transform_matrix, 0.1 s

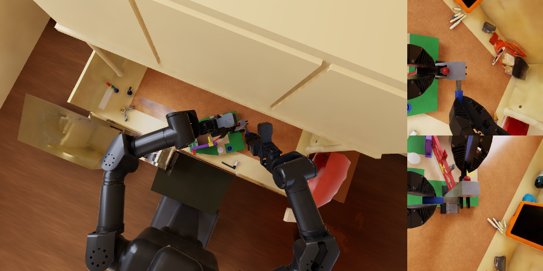R 594 -117 184, 36 36 -86, 57 -82 -10, 11. L 609 -23 188, 39 -54 -74, -82 -58 -2, 10. Camera 413 46 1126, 11 4 -99, 38 -93 0
right matrix: 0.736 0.571 0.364 0.594 0.455 -0.815 0.358 -0.117 0.502 -0.098 -0.860 0.184; gripper: 0.011
left matrix: 0.421 -0.817 0.395 0.609 -0.614 -0.577 -0.539 -0.023 0.668 -0.016 -0.744 0.188; gripper: 0.010

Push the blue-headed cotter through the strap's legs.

right matrix: 0.736 0.571 0.364 0.596 0.456 -0.815 0.357 -0.116 0.500 -0.097 -0.860 0.183; gripper: 0.000
left matrix: 0.421 -0.817 0.395 0.609 -0.614 -0.577 -0.539 -0.023 0.668 -0.015 -0.744 0.188; gripper: 0.000
